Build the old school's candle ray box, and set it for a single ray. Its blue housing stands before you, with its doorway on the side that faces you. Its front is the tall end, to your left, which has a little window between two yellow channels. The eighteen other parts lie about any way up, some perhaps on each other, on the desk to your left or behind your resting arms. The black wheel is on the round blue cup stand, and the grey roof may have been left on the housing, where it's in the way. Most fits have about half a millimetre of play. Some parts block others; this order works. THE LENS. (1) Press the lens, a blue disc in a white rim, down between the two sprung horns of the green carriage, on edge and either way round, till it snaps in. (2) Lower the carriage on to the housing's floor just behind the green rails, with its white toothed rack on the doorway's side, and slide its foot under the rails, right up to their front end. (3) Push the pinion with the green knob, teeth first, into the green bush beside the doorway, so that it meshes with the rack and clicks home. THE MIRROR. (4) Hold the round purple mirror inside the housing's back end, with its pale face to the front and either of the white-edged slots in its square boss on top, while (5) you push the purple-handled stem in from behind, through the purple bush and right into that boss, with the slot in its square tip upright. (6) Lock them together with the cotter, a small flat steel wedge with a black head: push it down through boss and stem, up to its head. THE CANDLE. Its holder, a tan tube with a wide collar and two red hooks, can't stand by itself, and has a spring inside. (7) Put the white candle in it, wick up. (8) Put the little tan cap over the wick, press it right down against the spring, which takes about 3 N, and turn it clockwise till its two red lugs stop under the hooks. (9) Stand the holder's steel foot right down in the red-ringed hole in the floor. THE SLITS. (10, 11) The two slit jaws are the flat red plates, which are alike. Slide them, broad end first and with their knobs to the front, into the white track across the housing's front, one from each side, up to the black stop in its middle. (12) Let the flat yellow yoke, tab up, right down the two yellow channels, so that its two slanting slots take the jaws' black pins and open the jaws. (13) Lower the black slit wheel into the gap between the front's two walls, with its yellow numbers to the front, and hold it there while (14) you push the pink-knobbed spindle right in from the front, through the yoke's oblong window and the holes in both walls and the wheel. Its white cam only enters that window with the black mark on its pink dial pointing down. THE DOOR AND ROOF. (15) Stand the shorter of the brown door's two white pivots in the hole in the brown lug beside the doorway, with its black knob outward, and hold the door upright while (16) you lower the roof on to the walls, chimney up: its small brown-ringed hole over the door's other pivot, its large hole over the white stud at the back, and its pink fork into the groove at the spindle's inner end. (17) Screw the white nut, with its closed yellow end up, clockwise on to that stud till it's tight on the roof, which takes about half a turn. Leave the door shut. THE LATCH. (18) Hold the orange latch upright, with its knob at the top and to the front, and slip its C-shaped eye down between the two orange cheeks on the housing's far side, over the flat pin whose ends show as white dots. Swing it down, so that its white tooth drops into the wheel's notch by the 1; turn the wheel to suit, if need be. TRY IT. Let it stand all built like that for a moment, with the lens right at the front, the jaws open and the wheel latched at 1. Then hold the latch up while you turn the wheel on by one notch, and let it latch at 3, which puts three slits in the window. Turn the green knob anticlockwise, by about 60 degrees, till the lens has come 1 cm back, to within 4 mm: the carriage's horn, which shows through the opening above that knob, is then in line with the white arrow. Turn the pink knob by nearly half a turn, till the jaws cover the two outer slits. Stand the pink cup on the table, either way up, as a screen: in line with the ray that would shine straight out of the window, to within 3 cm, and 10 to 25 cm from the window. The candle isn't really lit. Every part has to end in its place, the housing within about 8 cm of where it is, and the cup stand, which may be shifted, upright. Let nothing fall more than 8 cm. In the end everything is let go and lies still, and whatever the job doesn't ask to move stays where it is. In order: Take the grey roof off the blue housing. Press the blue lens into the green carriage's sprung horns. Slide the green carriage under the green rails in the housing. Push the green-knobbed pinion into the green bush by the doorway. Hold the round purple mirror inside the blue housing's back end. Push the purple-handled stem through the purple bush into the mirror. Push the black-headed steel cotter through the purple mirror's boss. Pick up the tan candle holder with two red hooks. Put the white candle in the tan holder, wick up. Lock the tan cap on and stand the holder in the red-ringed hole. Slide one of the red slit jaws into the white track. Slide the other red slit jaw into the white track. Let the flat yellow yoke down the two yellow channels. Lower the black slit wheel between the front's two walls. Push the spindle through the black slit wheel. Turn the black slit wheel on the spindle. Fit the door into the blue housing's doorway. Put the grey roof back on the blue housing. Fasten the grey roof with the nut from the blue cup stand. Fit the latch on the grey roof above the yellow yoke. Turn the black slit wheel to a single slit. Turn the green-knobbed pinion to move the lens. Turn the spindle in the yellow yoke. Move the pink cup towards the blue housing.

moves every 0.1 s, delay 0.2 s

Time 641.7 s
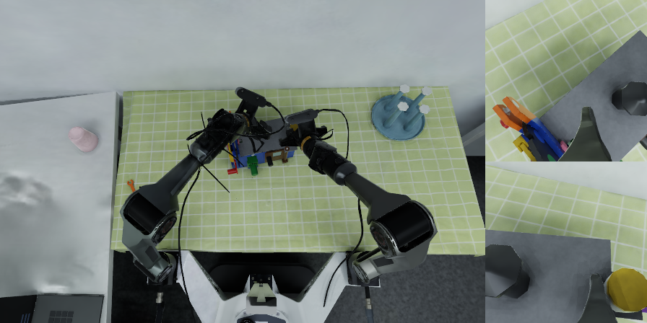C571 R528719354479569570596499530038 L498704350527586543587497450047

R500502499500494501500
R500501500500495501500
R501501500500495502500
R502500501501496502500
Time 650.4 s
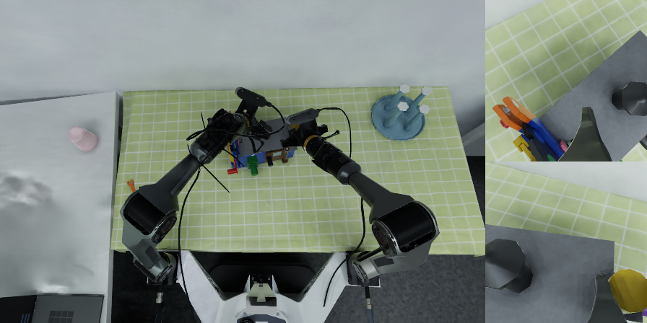C571 R528719354474568569594501534030 L498704350527586543587497450047

hold
R500502499500502499500
R501502499500503499500
R501502499499507500500
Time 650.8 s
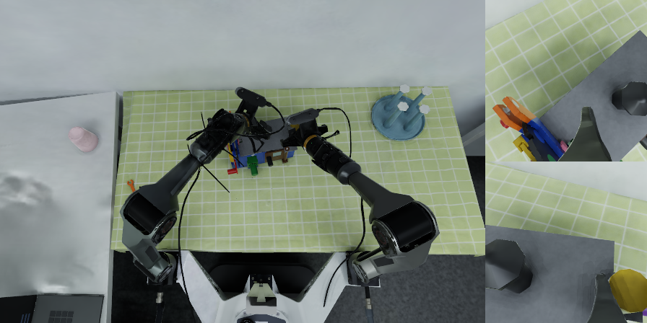C571 R528719354474568569594501534030 L498704350527586543587497450047

R501503499499508499500
R502502499499513500500
R502502499499516500500
R502502500500519501500
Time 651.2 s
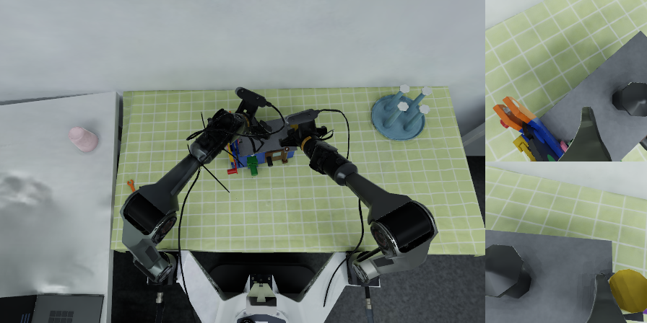C571 R528719354480568570596500527031 L498704350527586543587497450047

R502502500500520501500
R502501501500521501500
R501500501500521501500
R501500502500521501500
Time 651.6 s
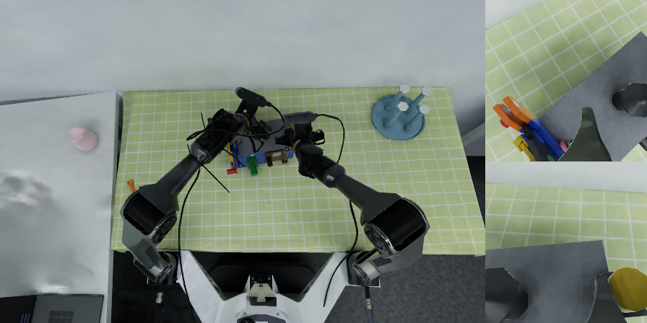C571 R528719354495569573600500506031 L498704350527586543587497450047

R501499502500521501500
R501498502500520501500
R502498502500521502500
R501498502500515502500
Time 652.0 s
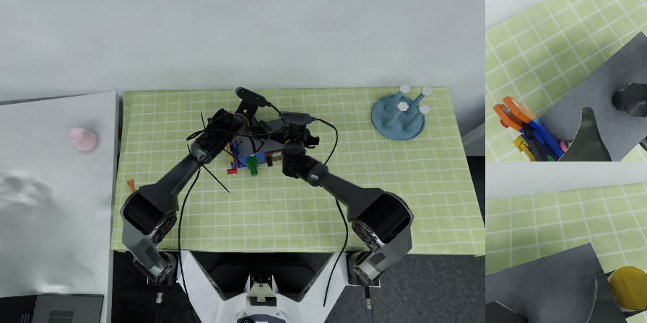C571 R529720354513569572598500482031 L498704350527586543587497450047

R501498502500508502500
R500498503
R500498503
R500497503
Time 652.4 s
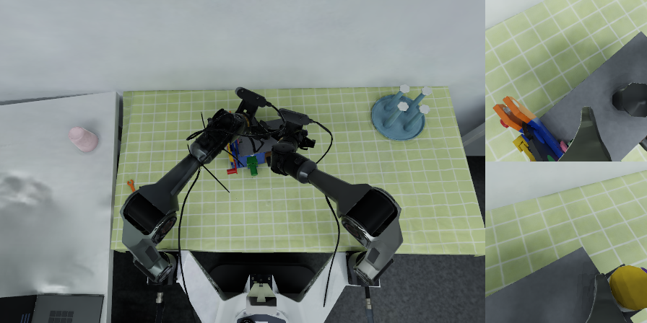C571 R529720354524569569594500467031 L498704350527586543587497450047

R500497503
R500498503
R500498502
R499498502
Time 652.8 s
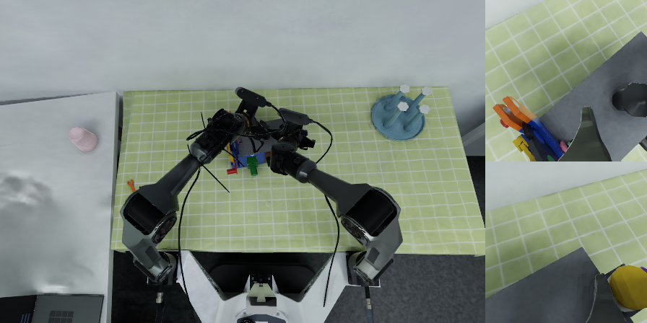C571 R529720354524569568594500466031 L498704350527586543587497450047

R499498502
R499498502
R499498502
R499499501
hold
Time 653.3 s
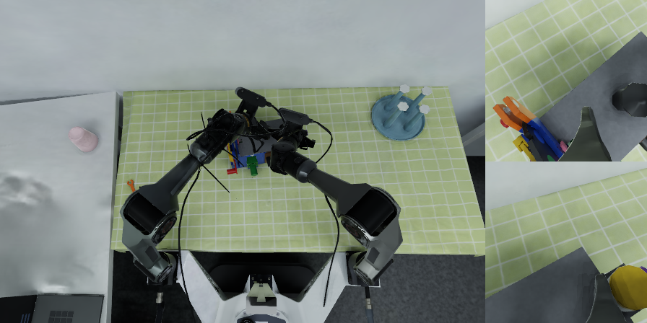C571 R529720354524569568594501466031 L498704350527586543587497450047

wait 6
R501500500500500500514
R501500500500500500510
hold
R502498500
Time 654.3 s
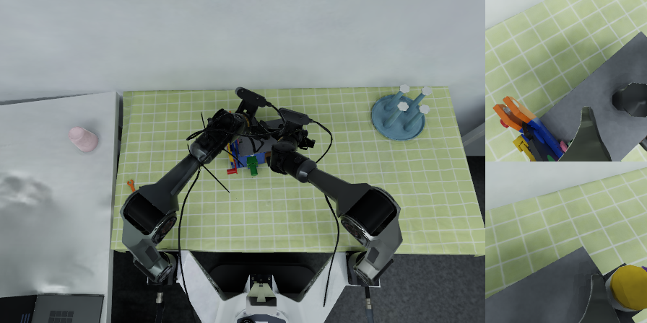C571 R528720354523570568594501467039 L498704350527586543587497450047

R502498500
R502498500
R500495496
R499492493
R497486486
R494480481
R494483485
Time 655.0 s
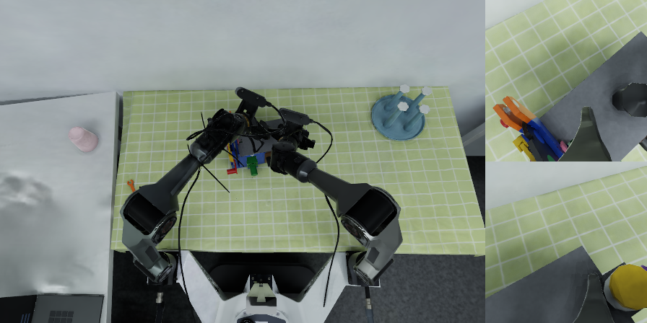C571 R529720353524570567594501466041 L498704350527586543587497450047

R496489491
R497494496
R498496497
R498495498
